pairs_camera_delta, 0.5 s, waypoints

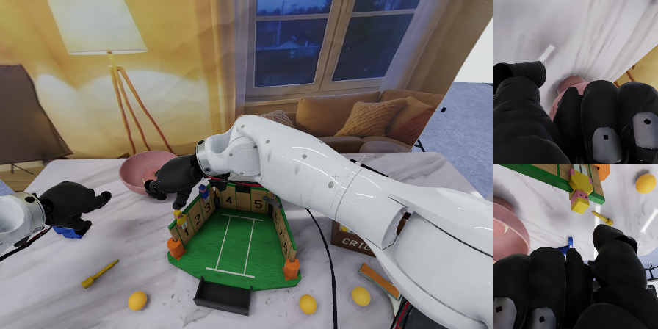R -178 84 522, -23 87 44, 80 42 -42, 28, tips -57 -111 190, -46 -149 201, -50 -116 104, -25 -109 113, -14 -106 107. L -380 122 549, 0 61 79, 6 -79 61, 33, tips -24 117 209, -10 148 210, -23 116 122, -2 109 119, 11 106 111. Camera 619, -2 -72 -69

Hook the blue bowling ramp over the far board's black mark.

R: position x=+1 y=+1 z=+1 rotation rx=+0.0 ry=+0.1 rz=+0.0 grip=+4 thumb thumb_x=+0 thumb_y=+0 thumb_z=+0 index index_x=+0 index_y=+1 index_z=+0 | L: position x=-55 y=+22 z=+40 rotation rx=-5.3 ry=-7.9 rz=+7.5 grip=+1 thumb thumb_x=+0 thumb_y=+0 thumb_z=+0 index index_x=+0 index_y=-1 index_z=+0
